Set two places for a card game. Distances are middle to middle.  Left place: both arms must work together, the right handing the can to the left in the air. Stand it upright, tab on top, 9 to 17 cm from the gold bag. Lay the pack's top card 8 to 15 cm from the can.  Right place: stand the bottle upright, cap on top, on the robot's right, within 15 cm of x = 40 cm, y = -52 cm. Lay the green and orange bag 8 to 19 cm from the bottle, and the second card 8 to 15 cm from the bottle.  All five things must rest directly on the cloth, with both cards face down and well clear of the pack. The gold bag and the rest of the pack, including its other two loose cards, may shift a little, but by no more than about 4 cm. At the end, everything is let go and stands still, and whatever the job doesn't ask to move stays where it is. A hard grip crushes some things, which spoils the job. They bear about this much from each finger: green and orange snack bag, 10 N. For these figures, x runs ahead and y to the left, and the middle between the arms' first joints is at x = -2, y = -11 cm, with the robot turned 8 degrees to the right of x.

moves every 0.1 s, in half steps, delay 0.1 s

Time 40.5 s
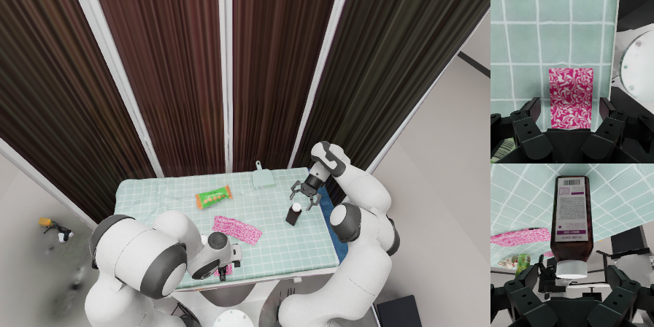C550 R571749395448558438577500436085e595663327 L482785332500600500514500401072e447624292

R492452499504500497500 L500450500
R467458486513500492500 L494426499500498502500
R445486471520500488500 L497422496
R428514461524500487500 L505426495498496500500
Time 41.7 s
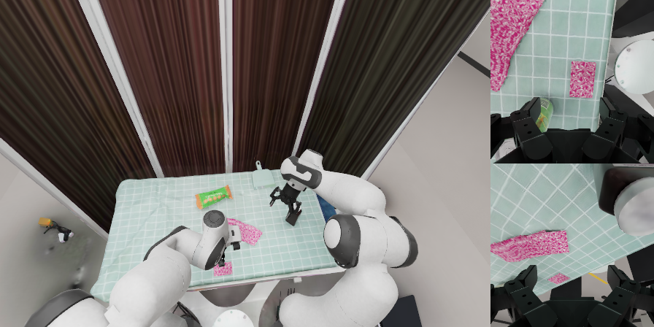C550 R541750383465586464578506438085e577633305 L480751342501600500521500402072e441620255

R466516484513500492500 L495490538498498500500
R464522483517502492500 L490502551500496500500
R439532468524500487500 L484494577500494500500
R457518473516500488500 L492494547
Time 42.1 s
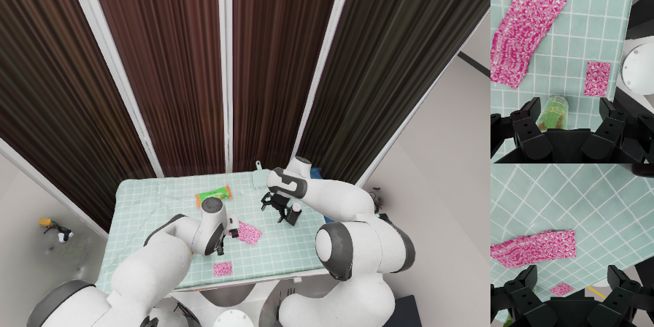C550 R532754379471592474579508439085e569628300 L478750353501600500523500403072e442620262

R468522484513502490500 L495500542
R471534488517502492500 L492504551500496502500
R451552474522500487500 L484506577500494502500
R465530475515500490500 L490506549
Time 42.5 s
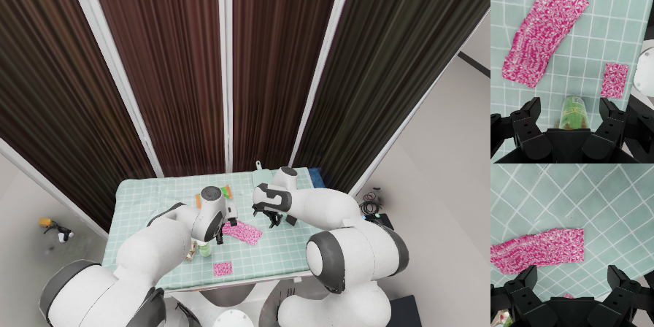C550 R521761374479597487580509441085e563626296 L475751365500600499526499403072e442620273

R487530490513502490500 L489502541500498500500
R500546500516502488500 L482500548500496500500
R481572490520500486500 L471504573
R481564488518500488500 L467510572498496500496
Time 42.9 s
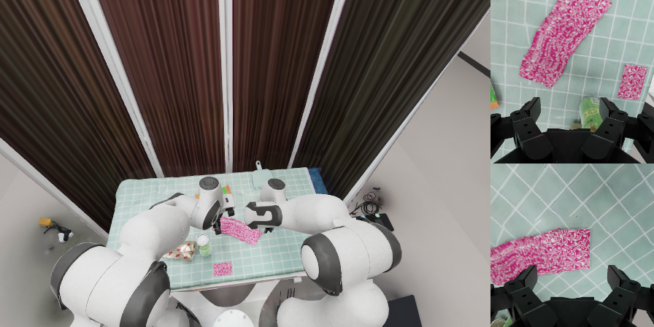C550 R518769373486599496581509442085e561626298 L472751374501600499528499404072e441621282

R506544503515500492500 L468506563500496502500
R515538508511500491500 L462502560500496502500
R506536501507500495480 L456504559498494502500
R500530498502502498480 L453506557
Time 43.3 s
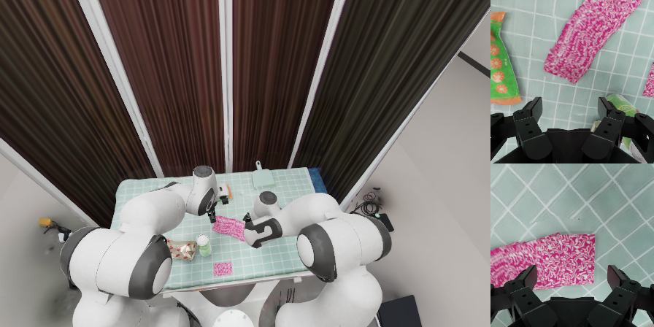C550 R518778373491600503581509443081e560630305 L464753386501600499531499405068e438623293

R504520502502502500483 L451504554500496500500
R508516503502500500492 L449502550
R502516500 L446506548500496500500
R502512500 L444506547
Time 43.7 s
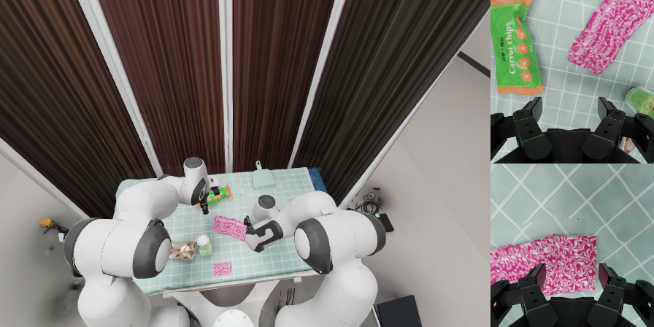C550 R518781373491599504581510443065e560632308 L454754397501600499534499406068e435626301

R504512500 L446508548498496502500
R502512500 L446508546
R502510500 L446512546498496502500
R504506502 L448524544500494500500
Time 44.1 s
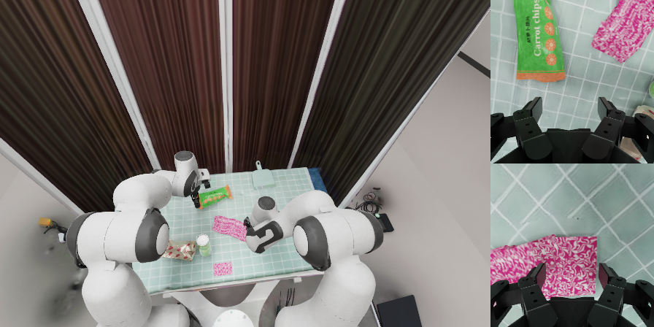C550 R518783373491600504581510443065e560633310 L442756406501600498537498407068e431630308

R504502500 L451534540
L459538535500498500500
L475522523
L491520511500498502500
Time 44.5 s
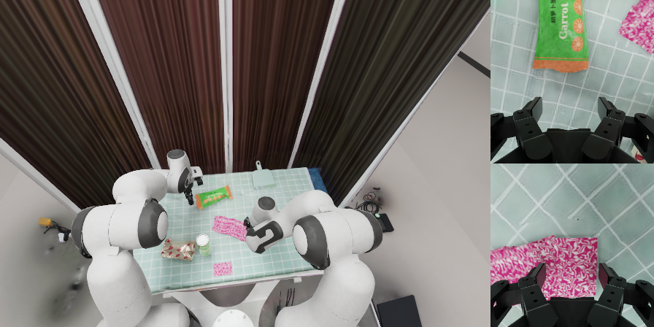C550 R519784373491600504581510443065e560633311 L434763413501600498539498408068e429635315

L500526502
L500536502
L498530504
L496516503500498500500
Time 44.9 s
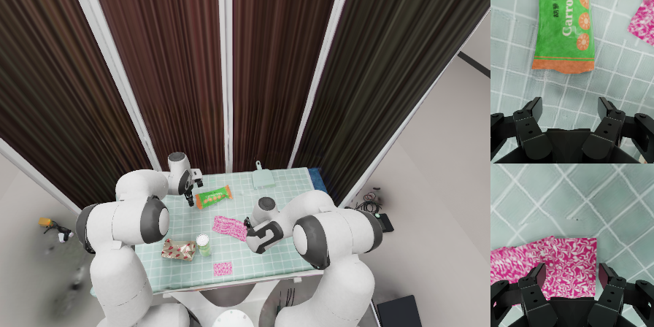C550 R519784373491599504581510442065e560633311 L434769413501600498540498408068e428637319

L498510504
L498514502
L500516502
L500514502
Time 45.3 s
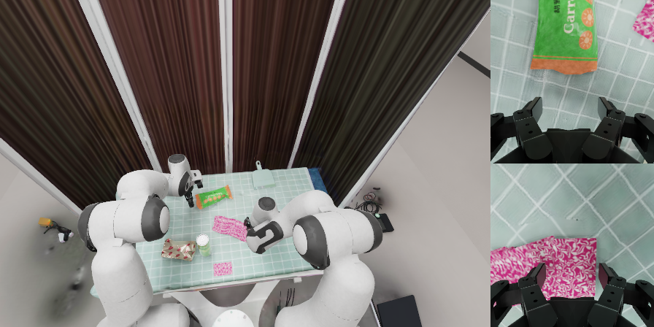C550 R519784373491599504581510442065e560633310 L434772413502600498541497409068e428639320

L498512504
L498506504
hold
hold
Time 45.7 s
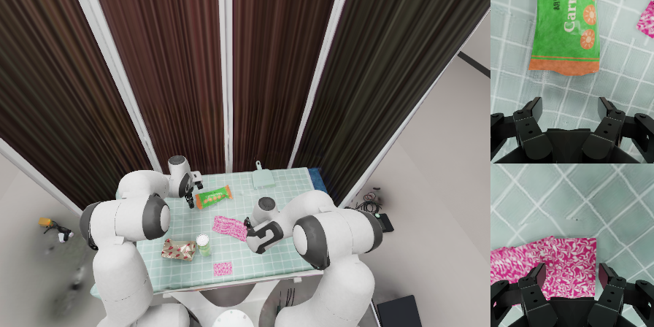C550 R519784373491599504581510442065e560633310 L434774413502600498541497409068e427640321

hold
hold
hold
hold
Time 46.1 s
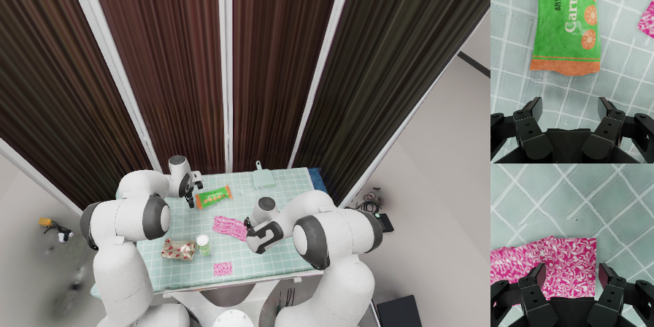C550 R519784373491600504581510443065e559633310 L434774413501600498541497409068e428640321

R500504496500498498500
R501506492500494498500
R501508494
R502508498
R502510502
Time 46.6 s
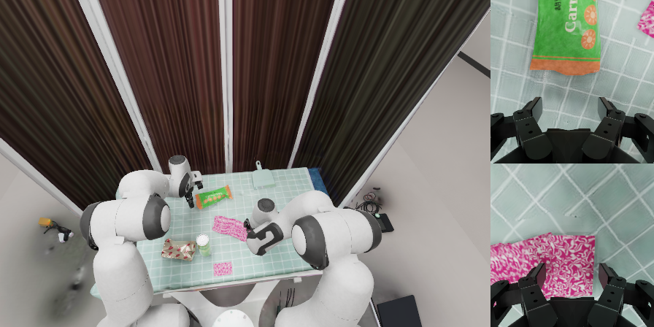C550 R520785372492600504583509444065e559634311 L434774413501600498541497409068e428640321

R498512502
R496512501
R498512504
R500512502
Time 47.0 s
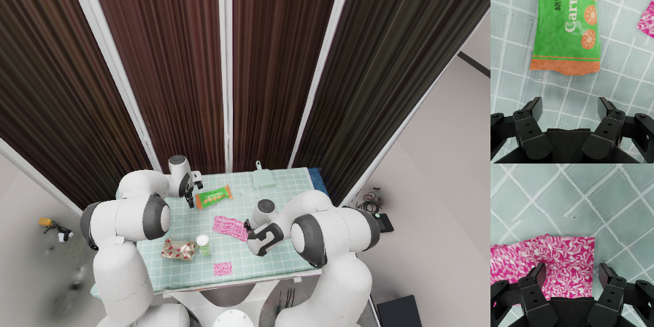C550 R519787371492600504583509445065e559634312 L434774413501600498541497409068e428640321

R500512502
R500500500
hold
hold
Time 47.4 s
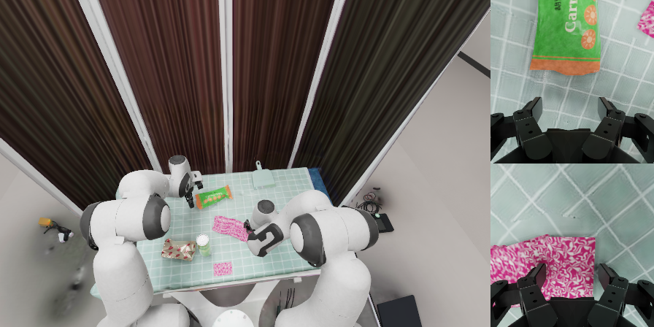C550 R519787372492600505583509445065e558635312 L434774413501600498541497409068e428640321

hold
R500498500
R500496500
R500496500500500500487
